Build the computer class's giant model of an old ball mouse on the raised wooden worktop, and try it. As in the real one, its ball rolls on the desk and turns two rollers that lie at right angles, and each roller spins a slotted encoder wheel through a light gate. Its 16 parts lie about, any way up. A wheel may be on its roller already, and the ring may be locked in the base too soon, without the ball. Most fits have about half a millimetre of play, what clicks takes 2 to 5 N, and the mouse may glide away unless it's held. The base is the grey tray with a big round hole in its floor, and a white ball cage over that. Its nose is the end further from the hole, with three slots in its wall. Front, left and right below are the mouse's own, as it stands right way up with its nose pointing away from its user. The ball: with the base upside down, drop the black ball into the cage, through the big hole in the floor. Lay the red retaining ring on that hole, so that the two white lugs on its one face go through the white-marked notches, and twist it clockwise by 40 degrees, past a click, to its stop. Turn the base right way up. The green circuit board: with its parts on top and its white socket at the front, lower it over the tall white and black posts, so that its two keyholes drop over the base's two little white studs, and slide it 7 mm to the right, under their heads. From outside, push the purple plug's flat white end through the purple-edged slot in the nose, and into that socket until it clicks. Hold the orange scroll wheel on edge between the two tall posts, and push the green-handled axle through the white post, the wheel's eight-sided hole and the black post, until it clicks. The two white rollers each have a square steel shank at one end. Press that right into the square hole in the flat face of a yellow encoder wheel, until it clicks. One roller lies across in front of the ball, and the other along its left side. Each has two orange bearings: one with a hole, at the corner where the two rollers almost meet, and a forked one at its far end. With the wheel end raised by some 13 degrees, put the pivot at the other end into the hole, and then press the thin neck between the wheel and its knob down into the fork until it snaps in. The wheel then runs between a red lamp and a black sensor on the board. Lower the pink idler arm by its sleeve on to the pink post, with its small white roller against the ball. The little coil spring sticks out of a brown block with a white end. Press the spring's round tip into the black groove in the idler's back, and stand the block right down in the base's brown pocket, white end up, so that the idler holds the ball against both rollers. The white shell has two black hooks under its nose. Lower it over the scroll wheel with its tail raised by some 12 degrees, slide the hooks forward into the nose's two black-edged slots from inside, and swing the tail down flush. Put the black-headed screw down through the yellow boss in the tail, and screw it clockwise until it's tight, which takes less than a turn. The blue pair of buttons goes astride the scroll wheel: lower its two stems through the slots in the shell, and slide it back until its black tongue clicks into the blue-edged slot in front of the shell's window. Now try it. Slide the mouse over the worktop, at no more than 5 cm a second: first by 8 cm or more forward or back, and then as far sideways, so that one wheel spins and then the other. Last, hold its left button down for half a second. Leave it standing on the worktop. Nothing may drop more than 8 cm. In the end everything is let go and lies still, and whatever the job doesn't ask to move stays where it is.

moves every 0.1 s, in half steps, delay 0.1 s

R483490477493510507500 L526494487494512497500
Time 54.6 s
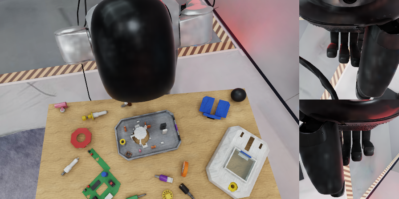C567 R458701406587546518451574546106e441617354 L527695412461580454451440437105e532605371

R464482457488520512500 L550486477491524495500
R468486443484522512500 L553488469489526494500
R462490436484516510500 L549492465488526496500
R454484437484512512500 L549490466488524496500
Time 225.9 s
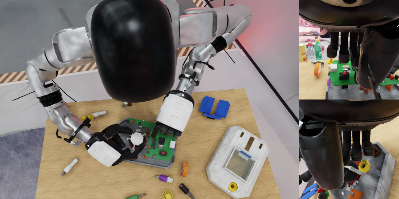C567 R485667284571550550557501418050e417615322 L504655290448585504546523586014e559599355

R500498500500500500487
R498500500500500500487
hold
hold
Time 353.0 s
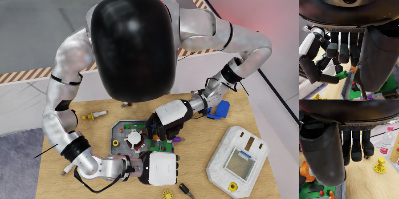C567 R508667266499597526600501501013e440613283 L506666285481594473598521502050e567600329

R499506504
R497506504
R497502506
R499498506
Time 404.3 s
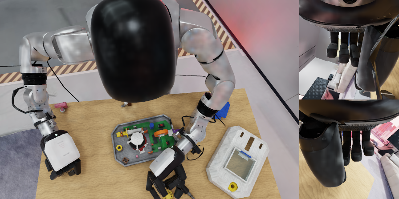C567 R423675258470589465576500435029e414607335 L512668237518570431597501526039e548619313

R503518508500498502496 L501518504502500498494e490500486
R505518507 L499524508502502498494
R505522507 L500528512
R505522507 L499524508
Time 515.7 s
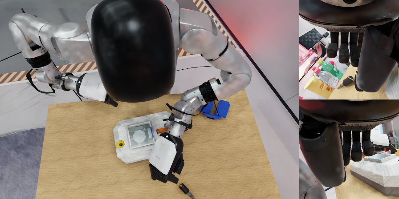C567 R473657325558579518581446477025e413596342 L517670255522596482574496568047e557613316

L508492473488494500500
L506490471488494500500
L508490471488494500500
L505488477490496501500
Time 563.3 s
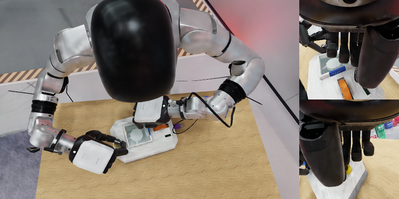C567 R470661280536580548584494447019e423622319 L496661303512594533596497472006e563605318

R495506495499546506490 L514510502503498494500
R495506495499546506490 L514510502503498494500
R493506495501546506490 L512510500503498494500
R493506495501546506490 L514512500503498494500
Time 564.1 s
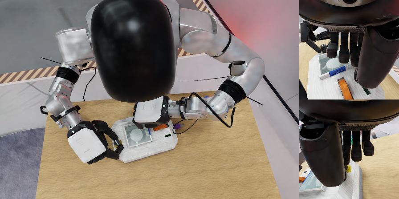C567 R470661279555581522543495410019e438624345 L496661303512594533596498472006e563605318

R494506497501532504490 L514510502503498492500
R494508499501514504490 L512510502503498494500
R495508503 L514512502503498494500
R496506501 L514512500503498494500
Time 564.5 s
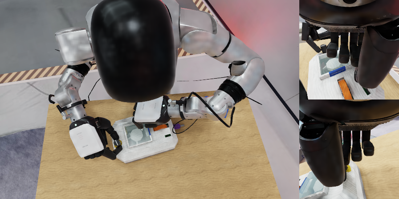C567 R470661279557581513528496404019e447623350 L496661303512594533596497472006e563605318

R496506501 L512510500503498494500
R498506502 L514512500503498492500
R497508504 L512510502503496492500
R495508503 L512510502501496492500
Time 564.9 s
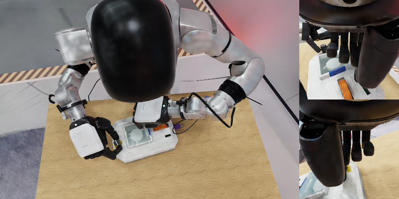C567 R470661279557581513527496404019e447623350 L496661303512593533596498472006e563605318

R496506501 L514512502501498492500
R498506502 L514512502501498494500
R496508501 L514510502503498494500
R497508504 L514512500503498494500
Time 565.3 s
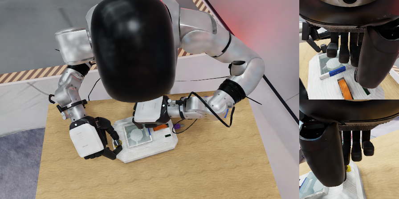C567 R470661279557581513527495404019e447623350 L496661303512594533596497472006e563605318

R497508504 L514512502503498494500
R496508501 L512510502503498494500
R498506502 L512510500503498494500
R497508504 L512510502503498494500
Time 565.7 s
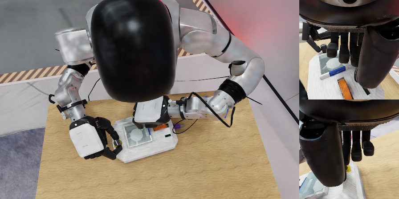C567 R470661279557581513527495404019e447623350 L496661303512593533596498472006e563605318

R498504502 L512510502503498494500
R500500502502500500490 L512510502501498494500
R498502502502500500514 L512510502503498494500
L512510502503498494500
L512510502503498492500
R500502502500502502492 L512510502503498494500
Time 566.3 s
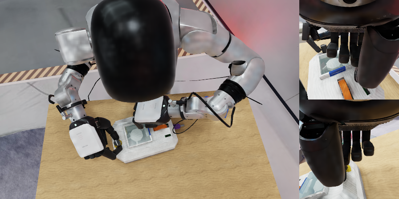C567 R470661279558581513528496404020e446623350 L496661303512594533596498472006e563605318

R498502502500502502492 L514512500501498492500
L514512502501498494500
L512510502503498494500
L512510502503498494500
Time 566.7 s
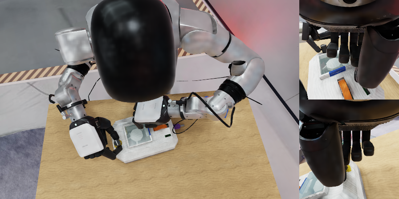C567 R470661279558581512527495404020e447623350 L496661303512594533596497472006e563605318

L512510502503498494500
R500500500502500500525 L512510502503498494500
R500500500502500500525 L512510502503498494500
R500502502502500500514 L512510502503498494500
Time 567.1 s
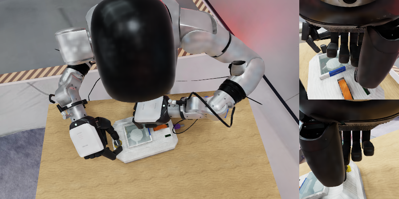C567 R470661278558581512527495404027e447622351 L496661303512594533596497472006e563605318

R501502504502498500506 L512510502503498494500
R501502504502498500505 L512510500503498494500
R501502504502498500505 L512510500503498494500
R501502504502498500505 L512512502503498492500
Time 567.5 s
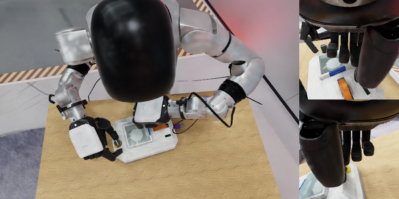C567 R470661278558581512526495404032e446623350 L496661303512594533596498472006e563605318

R499484504502494502505 L512512500501498492500
R499466506502488502505 L512512500501498492500
R500464500498476502500 L512510502503498494500
R503468490494466497500 L512510502503498494500
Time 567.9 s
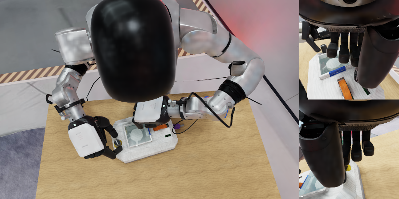C567 R469659280554582518532499405032e443623349 L496661303513593533596497472006e563605318

R503480490495458495500 L512510502503498494500
R503486494497458494500 L512510502503498494500
R503486494497458494500 L512510502503498494500
R505488495497458492500 L512510502503496494500
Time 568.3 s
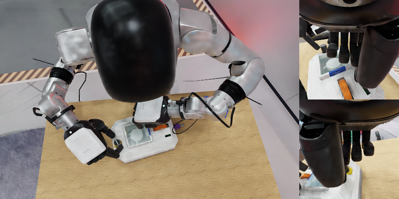C567 R469657280547583531556499417032e432623340 L496661303513593533596497472006e563605318

R507488493497456492500 L512510502503496494500
R505488495497456492500 L512510502503498494500
R505488493497456494500 L512510502503498494500
R505490493497458494500 L512510502503498494500
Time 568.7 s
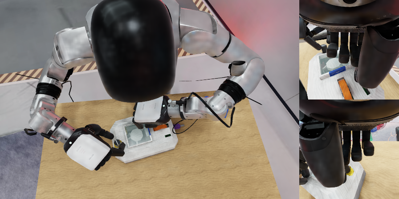C567 R469657280537582544577499436032e424622327 L496661303512593533596497472006e563605318

R505490493499458492496 L512510502503498494500
R503492492499458492500 L512510502503498494500
R503492492499458492500 L512510502503498494500
R505492493497458492500 L512510502503498494500
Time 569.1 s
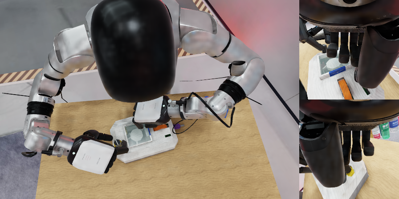C567 R469657280524582553592499460032e421620313 L496661303512593533596497472006e563605318

R505496493497462494500 L512510502503498494500
R503500492499466494500 L512510502503498494500
R503506492499480494500 L512510502503498494500
R501506490499494494500 L512510502503498494500
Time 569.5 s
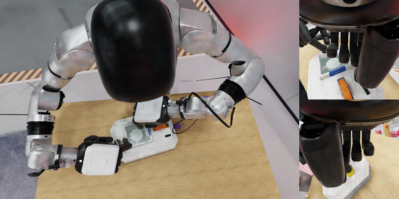C567 R469658281510581558599499485032e424618301 L496661303512593533596497472006e563605318

R504506488497502494500 L512510502503498494500
R508504483495504493500 L512510502503498494500
R508504483495504495500 L512510502503498494500
R506502485496504497469 L512510502503498494500
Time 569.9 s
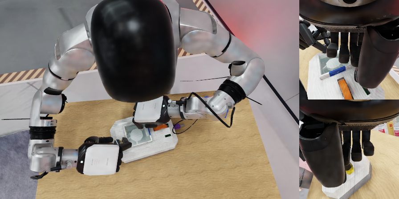C567 R469660282511581558599496487030e426618299 L496661303512593533596497472006e563605318

R502492486496504497470 L512510502503498494500
R505486478495506493494 L512510502503498494500
R502480474493506493500 L514510502501498494500
R504482472493506493500 L514510502501498494500
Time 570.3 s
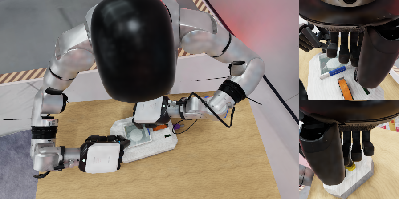C567 R469662283508580560599499489000e426619299 L496661303512593533596498472006e563605318

R504482472491506495500 L514510502501498494500
R504484474493522495500 L514510502503498492500
R504484474492538497500 L514510502503498492500
R503488476492550499500e471506575 L514510502503500492500
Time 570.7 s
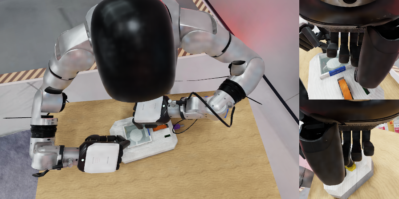C567 R469661284512579560599498483000e425619302 L496661303512594533596498473006e563605318

R504488472490550501500e479506576 L516512502503500492500
R504488470490550499500 L516512502501500492500
R502488468490552499500 L516512502501498492500
R500488470492554499500 L516512502501498492500
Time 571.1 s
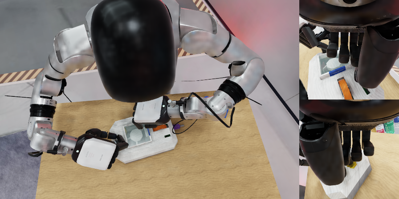C567 R469662284526580554591499458000e422621316 L496661303512594533596497472006e563605318

R500488470494556499500 L514510502503498494500
R496490469494554499500 L514510502503498494500
R492490469492554501500 L514510504503498494500
R490490470492554503500 L516510502503498494500
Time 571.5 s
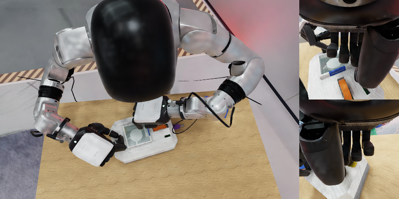C567 R470661284540580545576499435000e426623330 L496661303512594533596497473006e563605318

R488492470494556503500 L516510502503498494500
R486492470494554503500 L516510504503500492500
R486494472494554503500 L516512504503500492500
R484496473493556505500 L516512504503500492500
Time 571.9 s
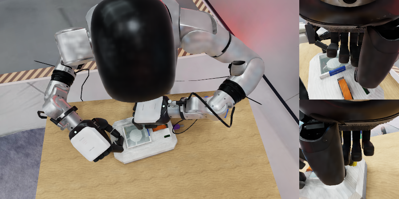C567 R471661284550580532556499417000e435624342 L496661303511594533596498473006e563605318

R482496473495556505500 L518512504503500492500
R481498475495540505500 L518512504503500492500
R479498477495524505500 L518512504501500492500
R479498479495514503500 L517512506501500492500
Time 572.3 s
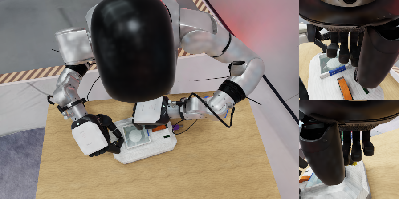C567 R472661283555581520536499407000e445623350 L495661303511594533596498474006e563605318

R482498481496512501500 L517510506503500492500
R482498483496512499500 L517510508503502492500
R482498483496512501500 L519512509503502490500
R484498484498512502500 L519512507503502490500
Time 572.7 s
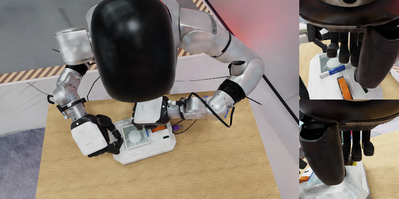C567 R471660282555581519535498406000e445622350 L495661302511594533597498474006e563605318

R484498484498512500500 L519512507503502492500
R484498484498512500500 L517512506503500492500
R484500484498512500500 L517512506503500492500
R484500484498512500500 L515510508503500492500
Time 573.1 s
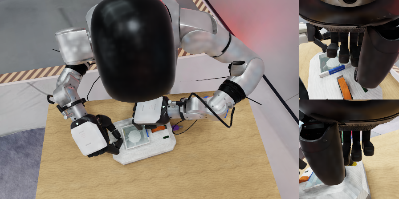C567 R471660282555582519535498406000e445622350 L496661302511594533596498474005e563605318

R484500486498512500500 L515510508503500492500
R484500486498512500500 L517510508503500492500
R484500484498512502500 L517512506503500492500
R486498484498510500500 L517512506503500492500
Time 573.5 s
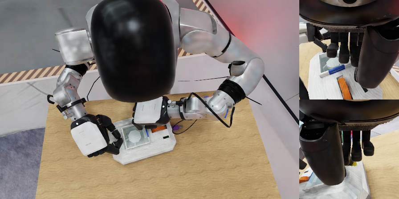C567 R471660282555581519535498406000e445622350 L496661302511594533596498474005e563605318

R484500486498510502500 L517512506503502492500
R484500486498510502500 L517510506503500492500
R486500484498512500500 L517512508503500492500
R484500486498512500500 L515510506503500492500
R484500486498512500500 L517512506503502492500
